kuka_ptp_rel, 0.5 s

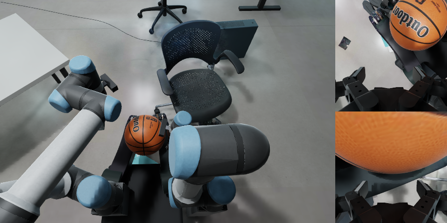R joints -178 -86 152 -160 -78 -75, 295 -56 608, 6 20 -98, 98 -21 1, 85. L joints -203 -113 121 -98 -91 26, 346 243 865, -2 -1 -100, -76 -65 2, 85. Camera -123 -32 1622, 51 -2 -86, -3 -100 0

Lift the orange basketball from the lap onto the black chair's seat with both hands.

L: PTP_REL {A1 2.02, A2 11.67, A3 11.22, A4 -26.04, A5 -4.65, A6 24.06}
